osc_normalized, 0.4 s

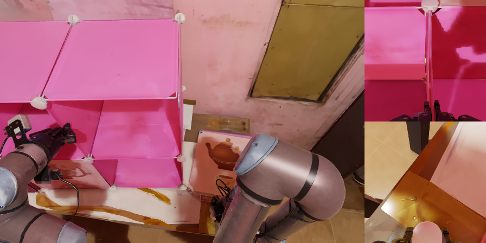R 306 -168 23, -14 25 -96, 86 50 0, 38. L 405 371 580, 81 11 -57, -13 99 0, 6. Camera 85 -34 1187, 53 6 -84, 11 -99 0

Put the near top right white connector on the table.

[0.000, 0.000, 0.004, -0.002, -0.003, 0.001, 0.85, 0.000, 0.000, 0.000, 0.000, 0.000, 0.000, 1.00]
